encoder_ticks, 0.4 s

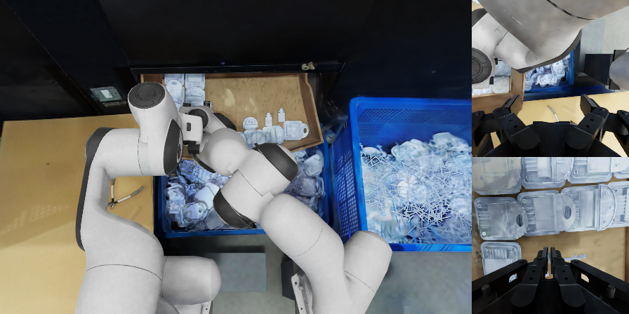R joints 54 58 -23 -96 -8 173 -75, 630 179 413, 49 0 -87, 87 -13 48, 4. L joints 1 -41 0 -153 -1 111 45, 327 220 756, -1 -1 -100, -100 -1 1, 85. Camera 3 51 1622, 35 1 -94, 0 -100 -1
2665,2704,1787,952,1961,4017,1196,4,2055,1578,2044,306,2039,3317,2563,85

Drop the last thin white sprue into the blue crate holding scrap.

2608,2489,1862,751,1922,3972,1047,0,2055,1578,2044,306,2039,3317,2563,85
